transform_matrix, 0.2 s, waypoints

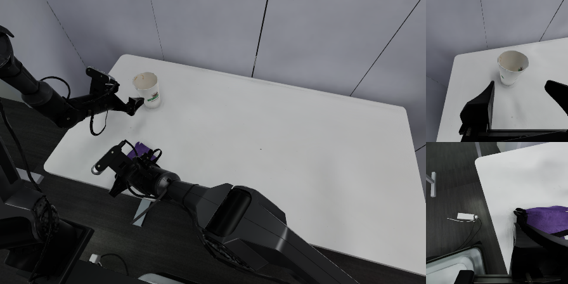R 208 312 41, 20 63 -75, 95 -31 0, 9. L 434 376 130, 83 -22 -52, -26 -97 1, 99. Camera 13 -22 685, 49 13 -86, 26 -97 0
right matrix: 0.233 0.952 0.198 0.208 0.718 -0.306 0.625 0.312 0.656 -0.003 -0.755 0.041; gripper: 0.009
left matrix: 0.501 -0.256 0.827 0.434 -0.125 -0.967 -0.224 0.376 0.857 0.009 -0.516 0.130; gripper: 0.099

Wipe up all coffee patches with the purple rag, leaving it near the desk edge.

right matrix: 0.230 0.954 0.193 0.195 0.731 -0.300 0.613 0.317 0.642 0.000 -0.766 0.029; gripper: 0.045
left matrix: 0.500 -0.256 0.827 0.434 -0.124 -0.967 -0.223 0.376 0.857 0.009 -0.516 0.130; gripper: 0.100
